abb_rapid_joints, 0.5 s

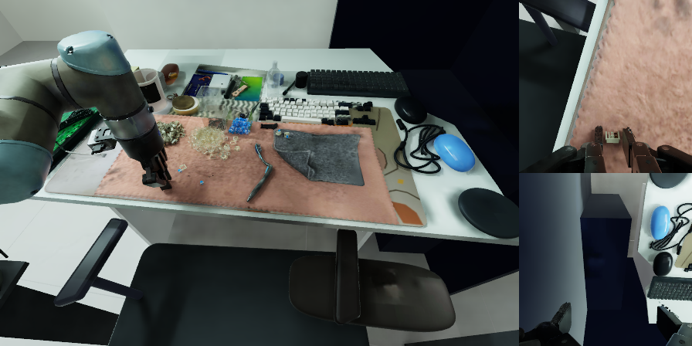R joints 44 -127 111 -95 -70 -42, 374 -649 419, 48 1 -88, -1 100 0, 88. L joints 23 -83 132 -140 -91 10, 281 271 26, 0 0 -100, 97 25 0, 24. Camera -45 6 482, 62 7 -78, 7 -100 -3
T_ROB_R: MoveAbsJ [44.2,-127.1,110.7,-94.9,-69.6,-41.7], vmax, fine, tool0;
T_ROB_R: g_MoveTo 87.6;
T_ROB_L: MoveAbsJ [23.3,-82.9,132.4,-139.8,-90.7,9.7], vmax, fine, tool0;
T_ROB_L: g_MoveTo 23.6;

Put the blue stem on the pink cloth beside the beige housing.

T_ROB_L: MoveAbsJ [23.3,-85.0,131.7,-137.3,-90.8,9.7], vmax, fine, tool0;
T_ROB_L: g_MoveTo 21.9;
